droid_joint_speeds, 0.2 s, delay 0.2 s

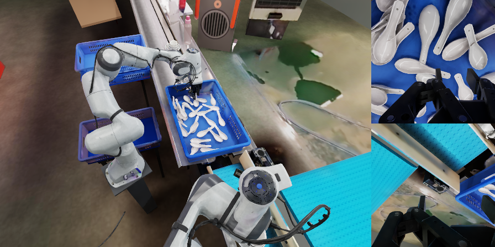R joints 13 -64 4 -165 2 128 -7, 329 -208 356, 45 8 -89, -34 93 -9, 82. L joints -100 -55 107 -112 56 120 53, 588 451 104, 4 -11 -99, 95 32 0, 42. Camera -19 -244 1051, 35 47 -81, 80 -59 0

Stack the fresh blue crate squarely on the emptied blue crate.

[0.17, 0.19, 0.11, 0.03, 0.05, 0.10, 0.02, 0.15, -0.06, -0.03, 0.03, 0.16, -0.06, -0.01, -0.14, 0.46]
